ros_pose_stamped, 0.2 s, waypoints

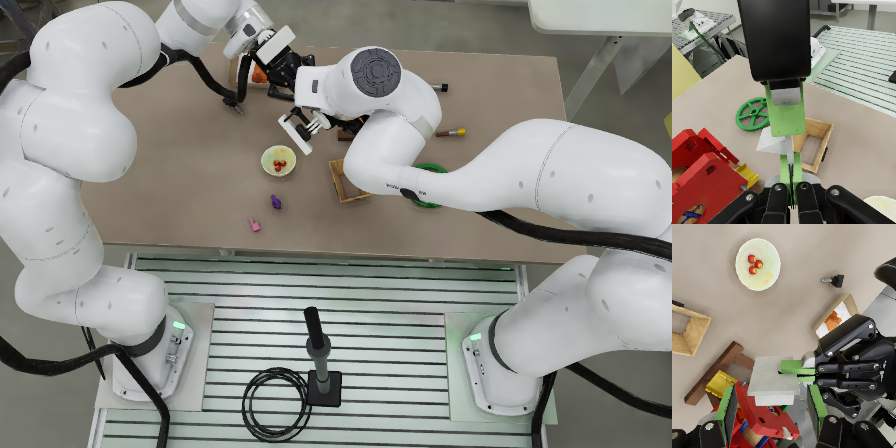R 398 19 234, 44 24 -87, 57 68 47, 65. L 432 44 201, -56 -68 -47, -70 69 -16, 6. Camera -204 -17 1076, 38 0 -92, 4 -100 1
right_pose: {position: {x: 0.3984, y: 0.0193, z: 0.2338}, orientation: {x: 0.349, y: 0.901, z: 0.195, w: 0.166}}
right_gripper: {position: 0.0647}
left_pose: {position: {x: 0.4319, y: 0.0439, z: 0.2011}, orientation: {x: 0.292, y: -0.807, z: 0.261, w: 0.442}}
left_gripper: {position: 0.0056}

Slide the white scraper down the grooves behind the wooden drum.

right_pose: {position: {x: 0.4033, y: 0.0208, z: 0.2284}, orientation: {x: 0.352, y: 0.899, z: 0.198, w: 0.167}}
right_gripper: {position: 0.0643}
left_pose: {position: {x: 0.4317, y: 0.0439, z: 0.2013}, orientation: {x: 0.292, y: -0.807, z: 0.261, w: 0.443}}
left_gripper: {position: 0.0000}
